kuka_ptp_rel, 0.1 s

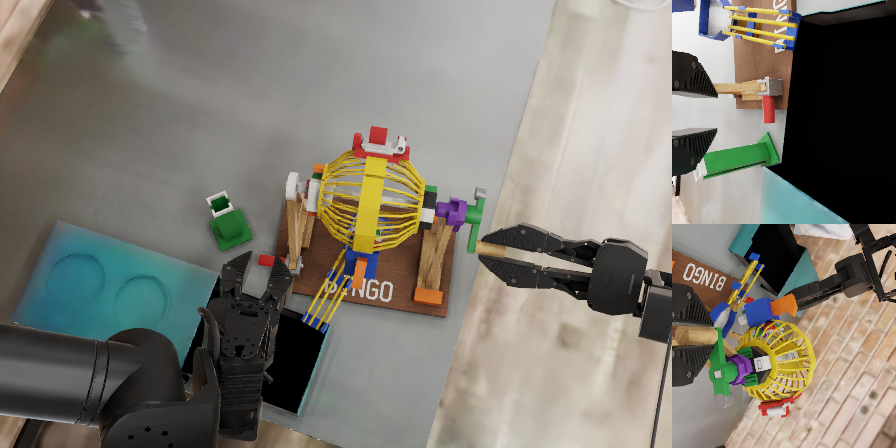R joints 13 -51 -3 -113 -20 -15 56, 413 -154 182, 33 90 -29, 85 -15 50, 17. L joints -121 48 -142 -146 -61 17 -70, 407 136 134, 73 -8 -68, 17 98 7, 30. Camera 154 42 1013, 33 0 -94, -1 -100 0

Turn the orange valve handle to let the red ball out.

R: PTP_REL {A1 0.84, A2 -0.44, A3 -1.07, A4 -1.26, A5 -0.58, A6 0.74, A7 -0.12}
R: GRIP(11.2)
L: GRIP(30.0)
